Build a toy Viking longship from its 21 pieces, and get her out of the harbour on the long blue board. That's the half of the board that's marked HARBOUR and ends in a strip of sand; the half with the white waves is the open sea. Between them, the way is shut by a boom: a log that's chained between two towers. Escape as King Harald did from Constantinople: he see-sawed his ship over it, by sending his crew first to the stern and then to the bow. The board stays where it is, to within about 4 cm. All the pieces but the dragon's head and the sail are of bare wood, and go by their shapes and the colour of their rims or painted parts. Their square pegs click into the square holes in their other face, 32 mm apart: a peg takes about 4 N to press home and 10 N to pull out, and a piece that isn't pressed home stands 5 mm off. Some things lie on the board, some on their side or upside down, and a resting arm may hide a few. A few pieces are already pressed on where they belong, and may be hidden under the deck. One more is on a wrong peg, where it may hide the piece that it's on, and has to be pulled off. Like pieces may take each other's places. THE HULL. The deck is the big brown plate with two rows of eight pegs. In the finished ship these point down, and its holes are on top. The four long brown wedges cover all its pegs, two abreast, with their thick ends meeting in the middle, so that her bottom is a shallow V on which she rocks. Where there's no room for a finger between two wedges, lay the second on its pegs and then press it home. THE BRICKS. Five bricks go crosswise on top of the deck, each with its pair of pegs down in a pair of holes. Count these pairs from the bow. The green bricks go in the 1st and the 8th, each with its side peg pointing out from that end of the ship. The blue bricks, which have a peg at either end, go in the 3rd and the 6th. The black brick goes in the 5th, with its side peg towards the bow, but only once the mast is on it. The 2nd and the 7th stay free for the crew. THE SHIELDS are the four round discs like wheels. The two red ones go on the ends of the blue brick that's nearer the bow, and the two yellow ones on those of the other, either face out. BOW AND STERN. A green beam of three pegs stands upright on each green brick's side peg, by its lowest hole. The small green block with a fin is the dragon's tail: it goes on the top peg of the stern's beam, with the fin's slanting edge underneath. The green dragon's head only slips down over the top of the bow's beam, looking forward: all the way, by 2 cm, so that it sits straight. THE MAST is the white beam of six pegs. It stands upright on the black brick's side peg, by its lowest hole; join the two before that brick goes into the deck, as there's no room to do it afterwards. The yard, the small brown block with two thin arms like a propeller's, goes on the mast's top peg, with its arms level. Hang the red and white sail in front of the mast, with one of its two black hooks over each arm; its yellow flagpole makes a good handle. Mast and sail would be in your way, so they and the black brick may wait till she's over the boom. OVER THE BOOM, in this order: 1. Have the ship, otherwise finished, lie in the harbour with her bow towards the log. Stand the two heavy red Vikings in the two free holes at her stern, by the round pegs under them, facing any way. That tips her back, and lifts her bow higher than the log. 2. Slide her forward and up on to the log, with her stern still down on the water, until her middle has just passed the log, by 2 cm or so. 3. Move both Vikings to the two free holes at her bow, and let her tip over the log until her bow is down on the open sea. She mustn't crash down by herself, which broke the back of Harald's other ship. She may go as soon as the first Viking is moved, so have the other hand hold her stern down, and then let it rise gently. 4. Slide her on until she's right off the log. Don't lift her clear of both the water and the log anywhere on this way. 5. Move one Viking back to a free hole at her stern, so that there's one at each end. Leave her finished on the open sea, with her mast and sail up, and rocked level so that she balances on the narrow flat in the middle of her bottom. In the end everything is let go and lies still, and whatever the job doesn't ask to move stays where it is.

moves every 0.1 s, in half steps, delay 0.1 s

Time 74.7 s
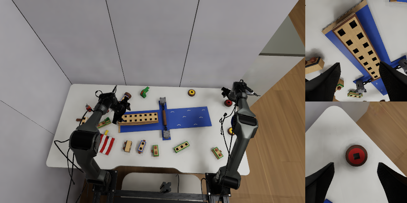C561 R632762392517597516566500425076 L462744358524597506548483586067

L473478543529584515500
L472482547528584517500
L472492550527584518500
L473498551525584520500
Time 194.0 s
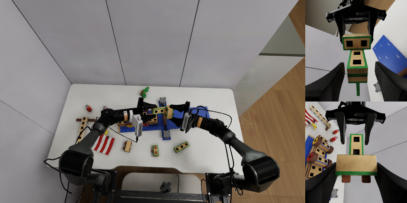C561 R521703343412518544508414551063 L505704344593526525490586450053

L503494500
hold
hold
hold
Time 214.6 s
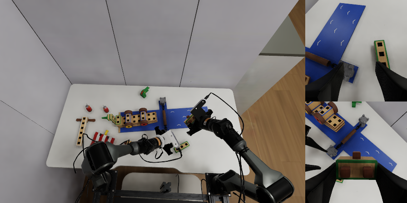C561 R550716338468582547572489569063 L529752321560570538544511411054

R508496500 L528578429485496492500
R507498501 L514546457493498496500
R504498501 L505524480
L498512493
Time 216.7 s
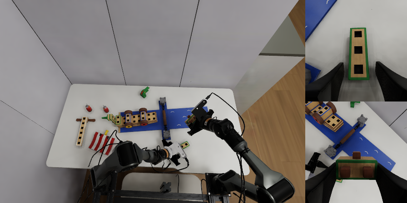C561 R551715339469582548573488568063 L540774312561572534547502412055

L512492508501504496463
L512490508501502496463
L510490509501502496477
L509490508503502497487
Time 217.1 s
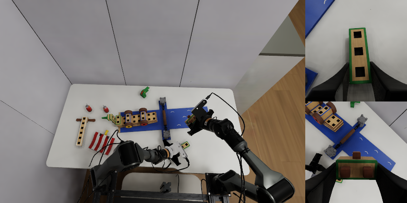C561 R551715339469582548573488568063 L541774312561572533546502411031

L507492507503500497487
L506494505501500499487
R496502496495508509490 L504496504
R491502492490516518490
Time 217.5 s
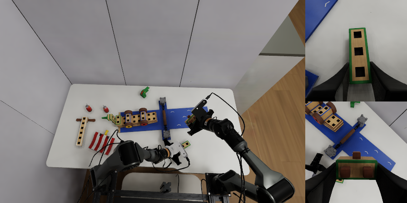C561 R551715339469582548573488567063 L542774313562571533546501411031

R484502485482530535490
R478500483476542548490
R473496482471550557490
R472492483470552561490
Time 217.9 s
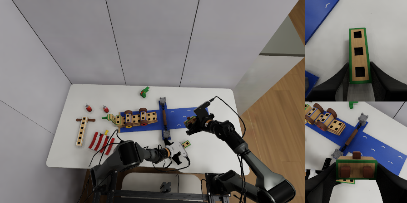C561 R550716336463581545584508554063 L542773314562571533546501411031

R472490486468554563490
R475490489465556563490
R478488491465556563490
R480486493464554562490
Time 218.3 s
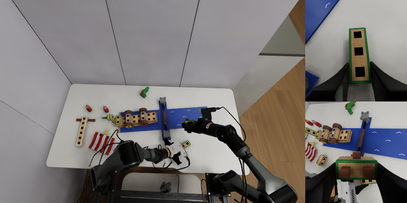C561 R546716333451575544587544522063 L542773314562571533546502411031

R483484495464554562490
R484484497464554562490
R487484499462554560490
R489484501461554562490
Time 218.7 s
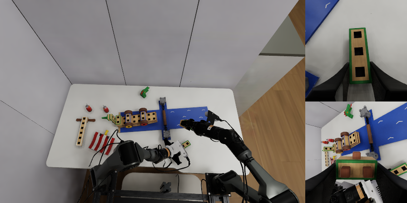C561 R544714331441567546569571485063 L542773314562571533546502411031

R493482502461552562490 L499476499
R496482504460552560490 L500452500
R500484506461550559490 L504418517510504495490
R503488508461550559490 L506394535518506489490
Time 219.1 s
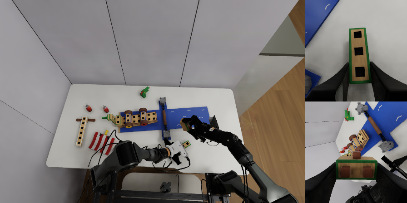C561 R543712330435558550535581452063 L542770313562571533544503410031

R514500520471538544490 L510378567536514481490
R523510531481526531490 L509370589551520476490
R520510526491512516490 L511364593565528472490
R506510511493502507490 L512356586570532469490
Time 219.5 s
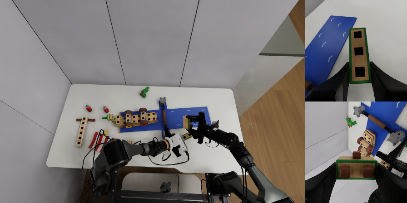C561 R546712333435550557504577437063 L543753325570559540538516409031

R496508502 L514362574571536472490
R493508499 L515372564571540475490
R494506500 L520394555571544477490
R494506500 L523414550570548479490
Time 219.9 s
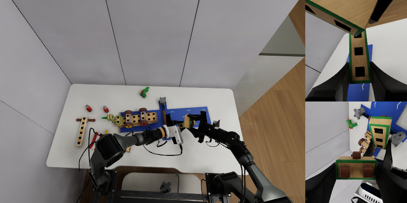C561 R547713334434550557502577436063 L545734339585532542524546415031

R496504499 L515450540563552486490
L505476531556554491490
L489482503541542493490
L476480479525530496490
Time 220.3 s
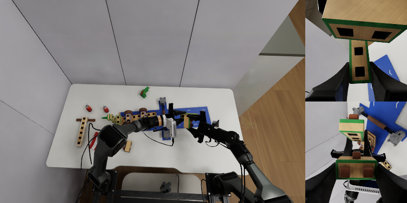C561 R546713334434550556502576435063 L546726349596513524507572431031

L483480474511516497490
L492484479504508496490
L496488486
L498490490
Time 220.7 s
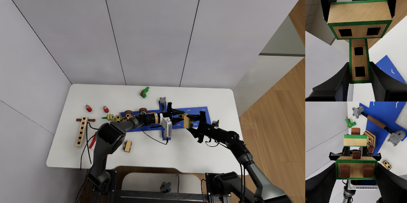C561 R546713334434550556502576435063 L544725347598511516502578437031

L498492490
L498492490
L500492492
L501494496
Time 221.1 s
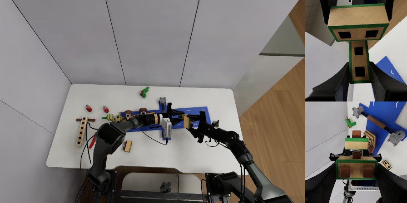C561 R546713334434550556502576435063 L544724346598510516502577437031

L500496500
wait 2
L499498499
L497496497499502499490
L497494495
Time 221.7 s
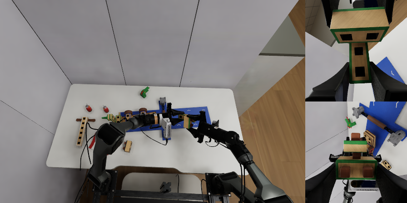C561 R546713334434550556502576435063 L543723346598509515503577437031

L496496496
L495498493
L494496492
L494494489
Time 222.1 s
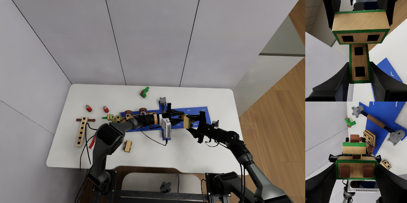C561 R546713333433550555502575434063 L543723345598509515503577436031

L492494491
R503500503 L495494493
R504500504 L497494495
R506500505 L500494494
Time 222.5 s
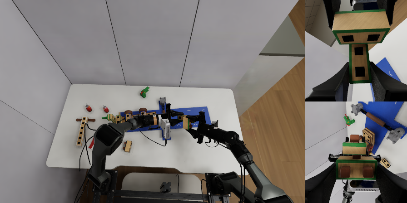C561 R545713333432550554503575434063 L542723345598510515503576436031

R506500505 L500494494
R506500505 L500494494
R506500505 L498494496
R504500504 L498494496
R504500504 L500494494
R504500504 L500494494
R504500504 L500496494
R504500504 L501496496
R504500504 L503498500
R504500504 L504500501
R504500504 L506500502
R504500504 L507502504
R504500504 L509504508
R504500504 L510506509
R503500503 L509506508
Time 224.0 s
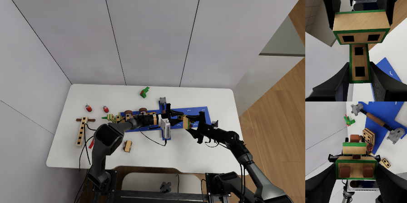C561 R545713333432550554503575434063 L542723345598510515502577436031

L507506507
L506506505
L506506505
L506506505
L505506507
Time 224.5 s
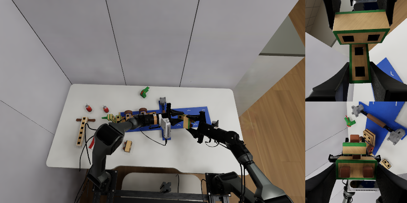C561 R545713333433550555502575434063 L543723345598509515502577436031

L503506505
L502504504
R497500497 L500504503
R496500496 L500504503
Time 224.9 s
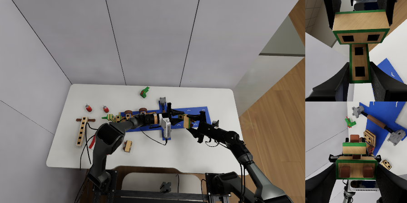C561 R546713334433550556502576435063 L543723346599508514503577436031

R496500496 L499504501
R496500496 L500504500
R496500496 L500504500
R497500497
R497500497
R497500497
R497500497
R497500497
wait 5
L496510507500500503490
L495518514503500505490
L495516512
L496508510
L499500507
L502498507
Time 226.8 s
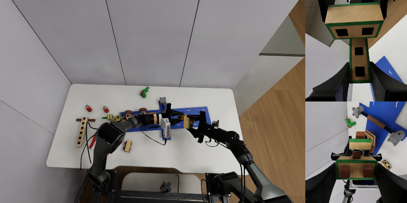C561 R546713334433550556502576435063 L543725346599510514501577437031

L502496507
L500498506
hold
hold
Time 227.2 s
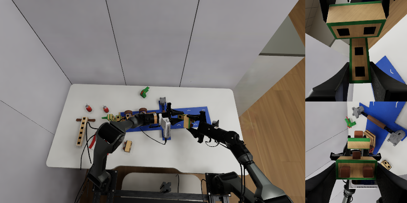C561 R546713334433550556502576435063 L543725347599510514501578437031

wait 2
L500498500
L499496499
L496496499
L494494498
L494494498
L494492498499498499490
L493490493
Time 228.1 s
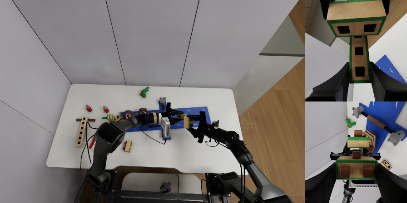C561 R546713334433550556502576435063 L542725347598511514500578438031

L492490491
L491490489
L490490491
L491492492
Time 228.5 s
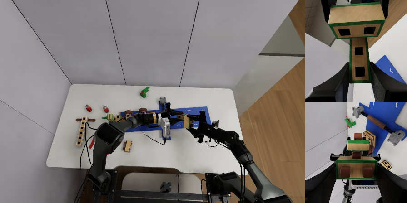C561 R546713334433550556502576435063 L542725346598511514500578438031

L494492495
L496494496
L496494496
L496494496
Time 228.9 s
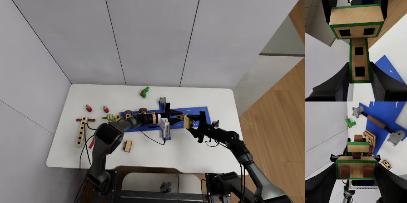C561 R546713334433550556502576435063 L541724346598511514500578437031

L497494497
L499494499
L499494499
L500494500
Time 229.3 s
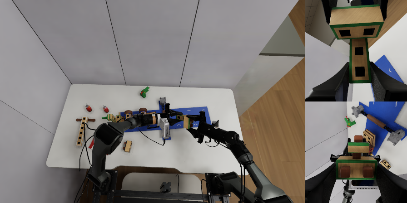C561 R546713334433550555502575434063 L541724346598511515500578437031

L500494500
L501496499
hold
hold
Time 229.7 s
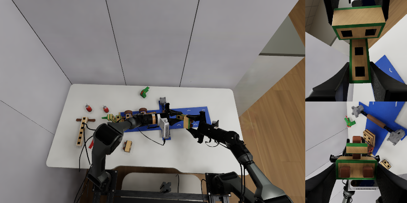C561 R546713333433550555502575434063 L541724346598511515501578437031

L498498496
L497496495
R506504505501504499490 L498486487500504497490
R513506512501506496490 L502478483502506494490
R519510517502510494490 L503468476502508489490
R525514523501512493490 L502456467503510484490
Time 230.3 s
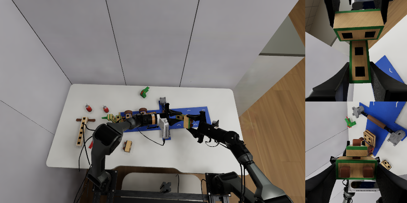C561 R546713334433550556502576435063 L540723345598511515501578437031

R530516524502514491490 L502454467505510483490
R531516525502516491490 L505452467505512483490
R530514524502516491490 L508452470508514488490
R530514524501516493490 L510452471512518492490
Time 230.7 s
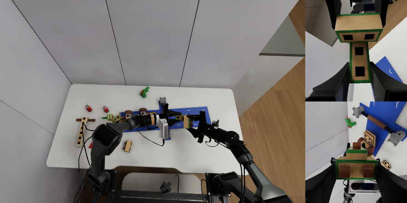C561 R546713334434550556502576435063 L539723345598509515503577437031

R531514525501516493490 L510452471511516491490
R533514524502514491490 L510452471511516491490
R518506513503508497490 L506476487505506494490
R503498500503500500490 L501500501500498500490
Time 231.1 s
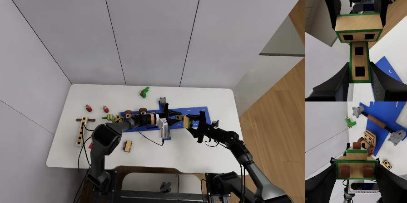C561 R546713334434550556502576435063 L539722345598510514501577437031

R501500499 L503502503
R500502497500498500490 L503506503500498503490
L501506501
L501506501
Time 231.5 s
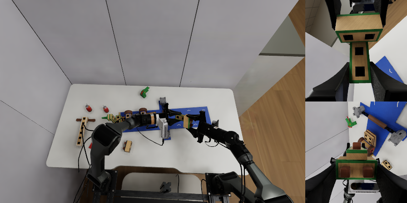C561 R546713334433549556502576435063 L539722345598510514501578437031

L501506501
R500502497 L501506501
L501506501
L501506501
